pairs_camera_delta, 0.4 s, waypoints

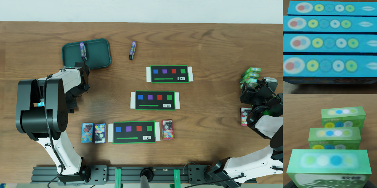R 487 -37 798, 16 -69 70, 98 18 -5, 46. L -368 38 797, -75 38 54, -25 -92 30, 89. Camera 799, 1 -33 -94

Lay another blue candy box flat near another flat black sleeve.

R: position x=-2 y=-1 z=-19 rotation rx=-0.1 ry=-0.3 rz=-0.4 grip=-2 | L: position x=-9 y=+1 z=-3 rotation rx=-0.6 ry=-0.2 rz=+0.4 grip=+1
